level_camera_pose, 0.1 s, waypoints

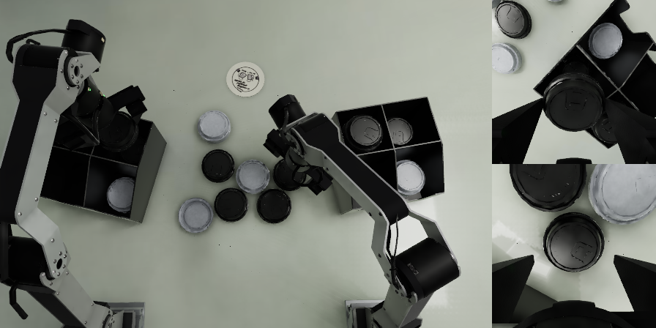R 114 797 182, 0 100 0, -71 0 70, 87. L -252 661 227, 0 100 -1, -86 0 -51, 81. Camera 856, 1 97 23, 100 -1 0
R529699296500600500429500570087 L437665307500600499414500449081

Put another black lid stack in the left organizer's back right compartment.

R528701295500600499429500570088 L435666306500600500414500448071
